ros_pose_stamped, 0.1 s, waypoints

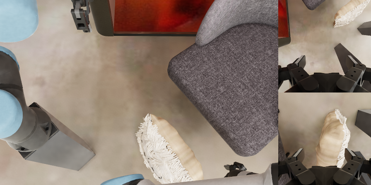R 409 -331 518, -7 30 -95, -100 2 8, 85. L 334 253 1062, 3 1 -100, -68 -74 -3, 85. Camera 149 -129 1577, 24 25 -94, 72 -69 0
right_pose: {position: {x: 0.4086, y: -0.3307, z: 0.5182}, orientation: {x: -0.686, y: 0.710, z: 0.136, w: 0.081}}
right_gripper: {position: 0.0849}
left_pose: {position: {x: 0.3342, y: 0.2530, z: 1.0616}, orientation: {x: -0.932, y: 0.362, z: -0.014, w: 0.010}}
left_gripper: {position: 0.0850}

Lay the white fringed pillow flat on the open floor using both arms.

right_pose: {position: {x: 0.3675, y: -0.3046, z: 0.4604}, orientation: {x: -0.658, y: 0.732, z: 0.151, w: 0.086}}
left_pose: {position: {x: 0.3341, y: 0.2530, z: 1.0615}, orientation: {x: -0.932, y: 0.362, z: -0.014, w: 0.010}}
